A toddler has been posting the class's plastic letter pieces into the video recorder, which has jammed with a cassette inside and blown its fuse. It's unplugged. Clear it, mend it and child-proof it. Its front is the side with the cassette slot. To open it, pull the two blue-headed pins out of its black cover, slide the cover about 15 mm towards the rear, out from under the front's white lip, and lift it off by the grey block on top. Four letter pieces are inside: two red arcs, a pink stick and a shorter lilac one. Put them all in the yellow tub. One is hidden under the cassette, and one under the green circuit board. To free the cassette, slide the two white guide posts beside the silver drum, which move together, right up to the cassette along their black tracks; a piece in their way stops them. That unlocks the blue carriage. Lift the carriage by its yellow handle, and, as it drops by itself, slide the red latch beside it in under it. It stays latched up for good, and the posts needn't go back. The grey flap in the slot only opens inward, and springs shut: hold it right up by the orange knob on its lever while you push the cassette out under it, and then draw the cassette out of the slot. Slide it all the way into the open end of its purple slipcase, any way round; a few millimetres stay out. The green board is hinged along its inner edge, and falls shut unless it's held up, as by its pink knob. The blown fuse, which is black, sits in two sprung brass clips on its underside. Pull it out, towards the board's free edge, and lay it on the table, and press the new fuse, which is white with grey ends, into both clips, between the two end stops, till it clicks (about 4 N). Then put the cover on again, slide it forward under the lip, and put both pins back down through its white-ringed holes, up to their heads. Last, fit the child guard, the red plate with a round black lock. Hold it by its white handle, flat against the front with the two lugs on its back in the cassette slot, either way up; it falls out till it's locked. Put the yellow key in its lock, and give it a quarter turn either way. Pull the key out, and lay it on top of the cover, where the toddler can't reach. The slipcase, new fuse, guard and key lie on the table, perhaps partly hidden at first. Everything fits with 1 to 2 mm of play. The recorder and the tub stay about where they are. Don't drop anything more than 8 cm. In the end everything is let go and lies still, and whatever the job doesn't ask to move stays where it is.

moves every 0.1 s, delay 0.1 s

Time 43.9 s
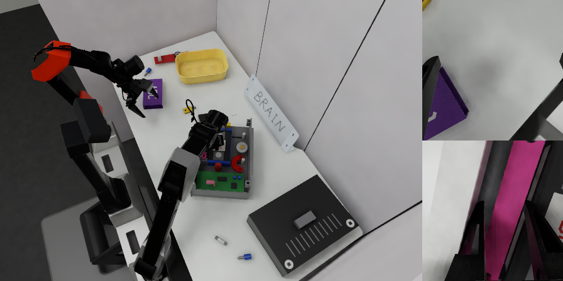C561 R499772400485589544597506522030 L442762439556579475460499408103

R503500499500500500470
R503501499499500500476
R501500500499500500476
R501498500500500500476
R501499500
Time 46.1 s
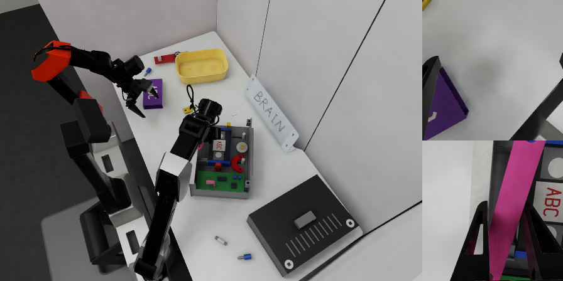C561 R496753400495586551600506499025 L442762439556579475460499408103

R471494506502508501490
R469501507501514501490
R469503507500509501490
R469509506500507501490
R473516506499512500490
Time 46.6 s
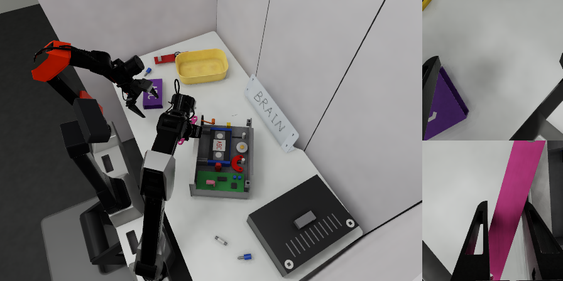C561 R482753404504586551598508480025 L442762439556579475460499408103

R471519505498511500490
R470522506498509501490
R473527505498511501490
R476529503498511500490
R476532502498511500490
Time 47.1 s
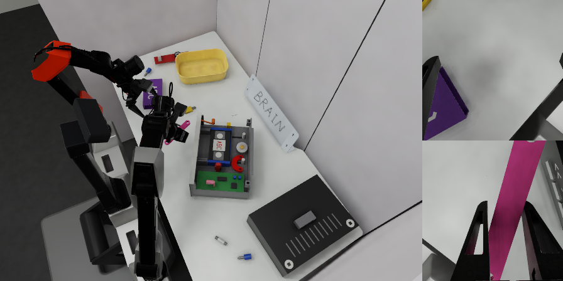C561 R471762406515587548590508457025 L442762439556579475460499408103

R478533502498513500490
R482529501498510500490
R483532500498511501490
R486532500500513502490
R487528500499509501490
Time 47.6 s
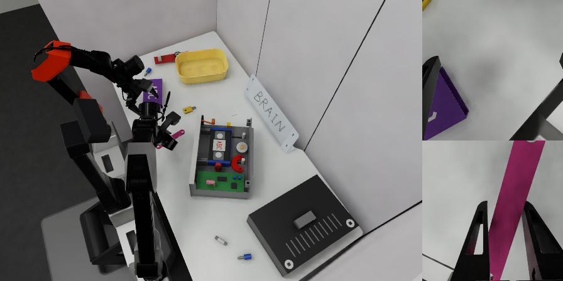C561 R463776407524588542577509437025 L442762439556579475460499408103

R492524499499505500490
R496520500
R498518499500501500490
R498515499
R498512500500501500490
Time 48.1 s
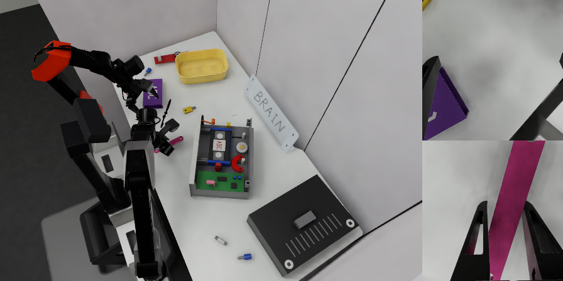C561 R461786407527588540572509432025 L442762439556579475460499408103

R497510500
R497509500500501500490
R497509499
R498509500
R498507500500501500490
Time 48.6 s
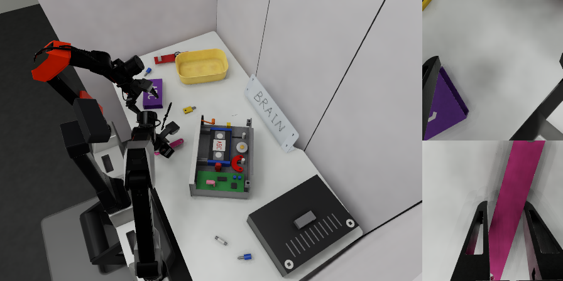C561 R461790407527588539571509430025 L442762439556579475460499408103

R498504500
R498502500
R498500500
R498500500
R498500501
hold
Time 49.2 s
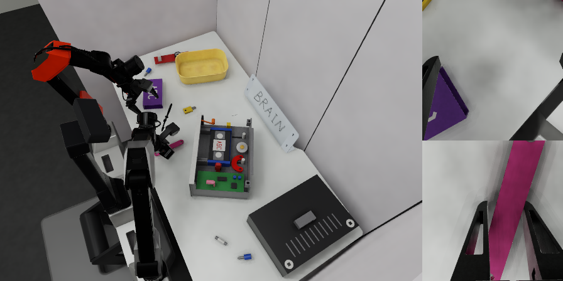C561 R460792406527588538571509430025 L442762439556579475460499408103

hold
hold
R499500500500500500514 L502502496500495501460
R499500500500500500505 L504504493499489503460
R500486500 L506505487499489502460
R501471500 L507505485500490501474
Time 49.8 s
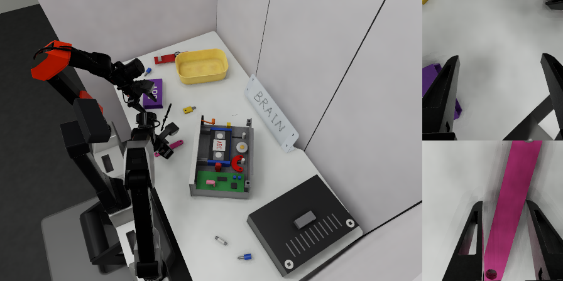C561 R460792406527588538571508430031 L443763437556580481471498404063

R508463500 L507506484501492501486
R516460501503501501500 L507506484501493501500
R519467499502502501500 L506507485500494501500
R521468497502503501500 L506508485500495501500
R521467494 L507508485501494501500
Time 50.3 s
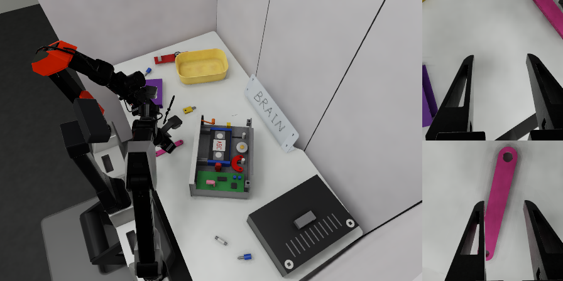C561 R465778406528588538569509429030 L447765431559580491488498401043

R522465493502502501500 L507508485501493502500
R523465492503503500500 L508509484501493502500
R524466490503502500500 L509509484501493502500
R524467488502502500500 L508509484501494502500
R527469487502503500500 L509509484501493503500
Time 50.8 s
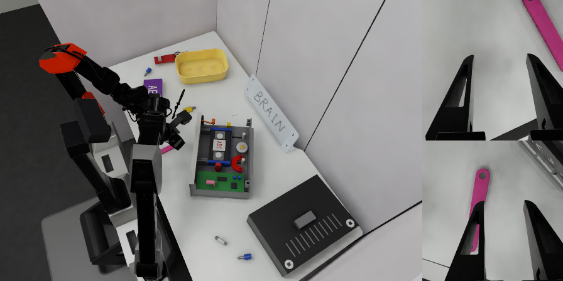C561 R475764402528588539567510427030 L450768425559581501503499400043

R529473487503503500500 L509510484501492503500
R527479488502503500500 L508509485501494503500
R531487488501504500500 L506510486501494503500
R535494490500503501500 L507510487501492502500
R536498489499503501500 L506510487501493502500
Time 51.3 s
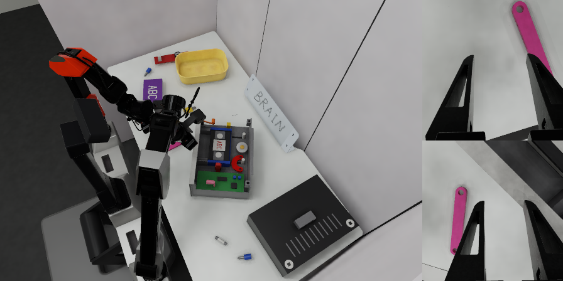C561 R488754397530587539564512424030 L454770418557582509518498402043

R536502489499503500500 L506510487501493502500
R535508490498502501500 L506510487501493502500
R537511490498503501500 L506510487501493502500
R538513489498503501500 L506511488501492502500
R536514488498502501500 L506512488501492502500
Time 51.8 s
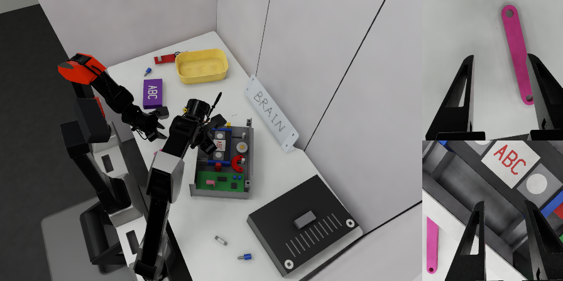C561 R503755393531588537562512422030 L457773413554582516530498405043

R536514487497502501500 L505512488502493501500
R534515487497502502500 L504513489502493501500
R531515488 L504513490501494501500
R526513489 L503512492501495501500
R521510491 L502510494501496501500
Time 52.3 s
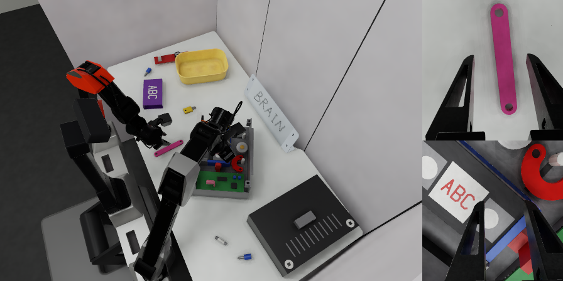C561 R520762387530589534560510420030 L459778408551582524544498410043

R513508493 L502507496501497501500
R510509496499501501500 L502508498
R507509498 L501509499
R507510499 L500509500
R507508499 L500508500
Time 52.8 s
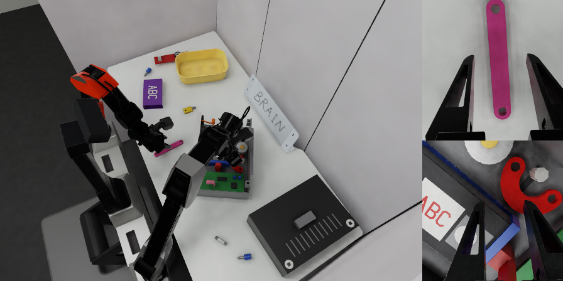C561 R526766386530590533559510420030 L460781406550583526547499412043

R506508498 L500508500501499500500
R505508498 L500507500
R505508499 L499508500
R505507499 L500506500500499501500
R503504499 L500504500
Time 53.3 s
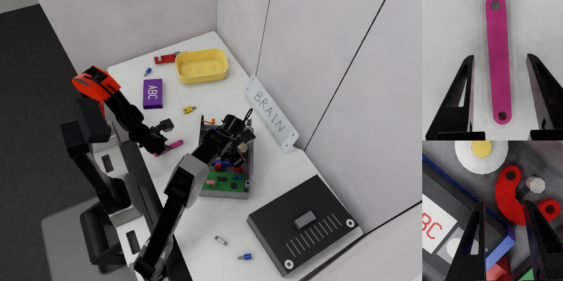C561 R528769386530590533559510420030 L460784406550583527548500412043

R501502498 L500502500
hold
hold
hold
hold
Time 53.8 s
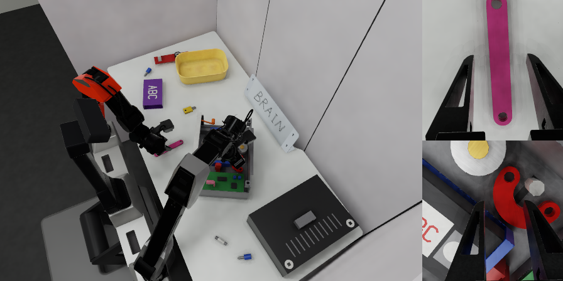C561 R528770385529590533559510420030 L460785406549583527548500412043

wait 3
R501505501499499501500 L501507501500499500500
R502508502499498501500 L501511501
R502510502499498501500 L499514502501498500500
R501509502 L499512502
R501507502500499501500 L499511502
R500507501 L500509501500499501500
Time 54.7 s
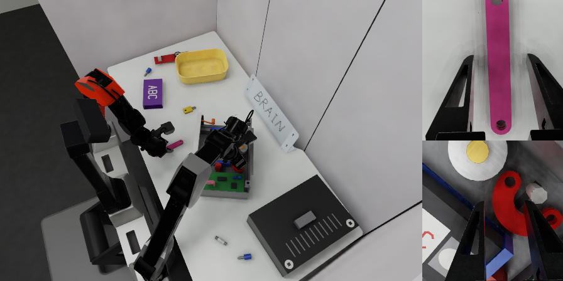C561 R529773386528590533561510421030 L460789406549583528550499413043

R501507501499499501500 L499509502
R501507501 L500509502501499500500
R500506501500499501500 L499507502
R500504500 L499504501
hold
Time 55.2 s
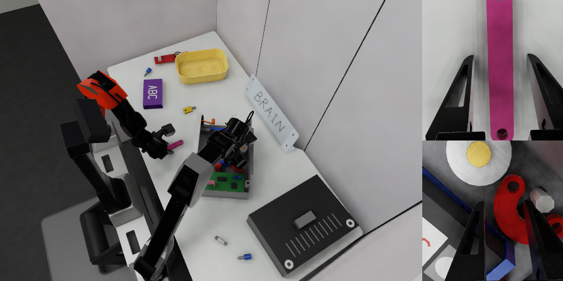C561 R529776387526591533562511422030 L460792406549583528551500414043

hold
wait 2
R500501500
R500502500
R500504501
R501506502
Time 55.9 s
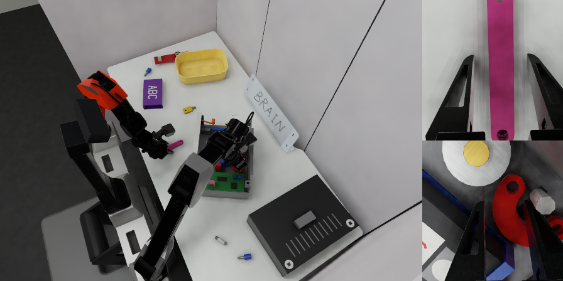C561 R529776387526591533562511422030 L460792406549582529551500414043

R501508502
R501507501
R500505500
R500502500
hold
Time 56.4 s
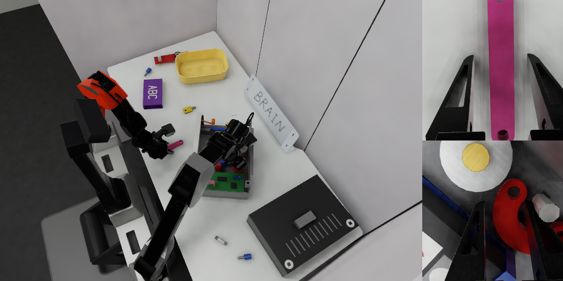C561 R530778387526590534562511423030 L460792406549582529551500414043

hold
R500501500500500501471 L500500501500499500460
R500501500500500501471 L500500501500499500460
R500501499499500500479 L501500499499500500473
R500501499499500500479 L501500499499500500480
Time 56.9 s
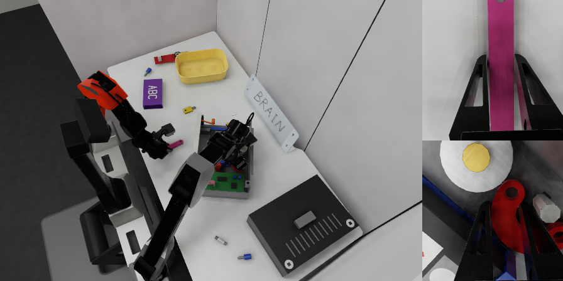C561 R530778388525591534562512423021 L461792407549582529552500414021

R499499500499500501479 L500498499500500501480
R499497500 L500495499500500501480
R500497500 L500496500
R501497500 L501497500
R500498500 L502497500
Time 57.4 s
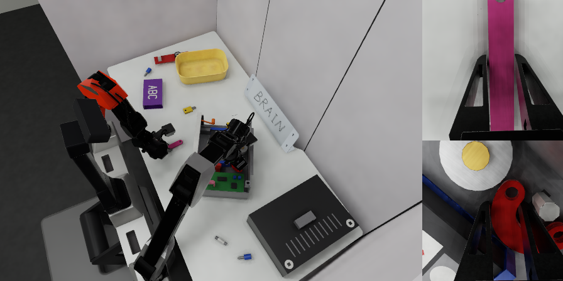C561 R529778387524591533562511423021 L460792406548583529551501414021

R501498500 L502497500
R500498501 L502497500
R500498500 L501498500
R500498501
R500498501
R501488500 L501488501
R501477499 L501476502
R503475500 L508473513502500498490
R503478501 L513477525503500497490
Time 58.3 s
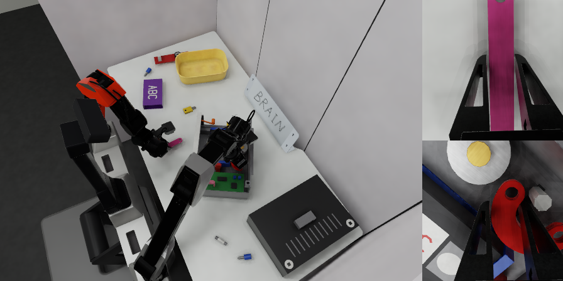C561 R529772387524591532562511422021 L460787407547583530551503414021

R502485500 L512484528504499498490
R493489505500496499490 L511486530504498499490
R484489508500492499490 L512486533504499500490
R477486510501491499490 L513486536504498500490
R484489508501494499490 L508490523502498500490
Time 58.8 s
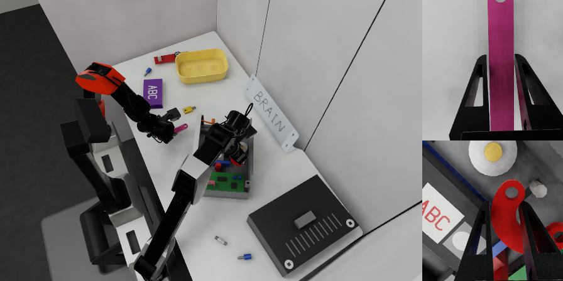C561 R528765387524591534565510425021 L466781420547581536551508414021

R481487507501493498490 L507491523502499501490
R475485508501490498490 L508490529503500502490
R468482510501488498490 L511488537502498501490
R478486508501492498490 L507492524
R479489506501492499490 L506492524500499501490
